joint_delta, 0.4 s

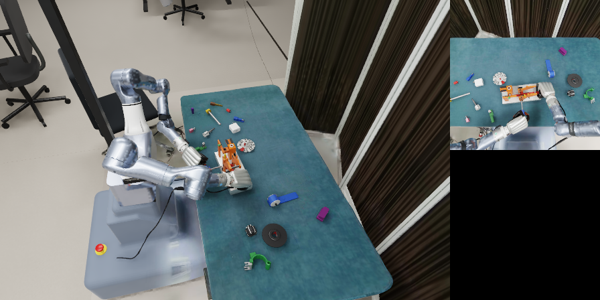R joints 62 -91 7 -97 -20 66 -31, 415 -97 67, -11 65 -75, 99 14 -3, 15, tips -19 100 101, -39 116 131, -34 78 77, -48 82 64, -65 80 58. L joints -30 -104 -6 -93 106 46 88, 282 6 70, 59 -7 -81, 13 -98 18, 41, tips -5 96 120, 12 127 148, 13 82 71, 32 78 72, 49 80 66. Camera 225 -829 1142, 12 65 -75, 98 -19 -1

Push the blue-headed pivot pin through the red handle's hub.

R504495502499504506497485t500500501i500500500m500500500 L500500500500500500500459t500500500i500499500
